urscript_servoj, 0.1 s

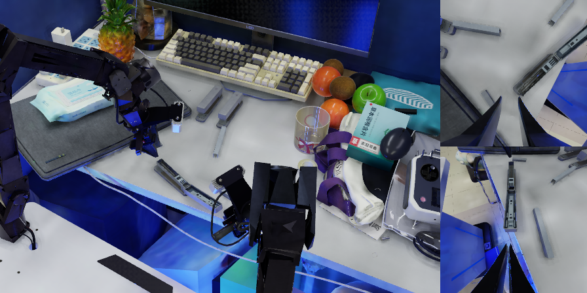R joints 27 87 32 3 -34 -36, 248 -71 37, 19 72 -67, 96 -27 -2, 0. L joints -17 94 60 -37 12 41, 326 168 50, 21 -31 -93, -86 -51 -2, 26. Camera -461 -510 1024, 61 39 -69, 54 -84 0
servoj([0.4656, 1.5140, 0.5555, 0.0561, -0.5896, -0.6347]) # right
rq_move(255) # right
servoj([-0.3035, 1.6434, 1.0416, -0.6394, 0.2146, 0.7209]) # left
rq_move(180) # left

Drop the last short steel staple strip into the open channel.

servoj([0.4643, 1.5085, 0.5596, 0.0697, -0.6064, -0.6278]) # right
servoj([-0.2972, 1.6386, 1.0693, -0.6599, 0.1811, 0.5597]) # left
rq_move(179) # left
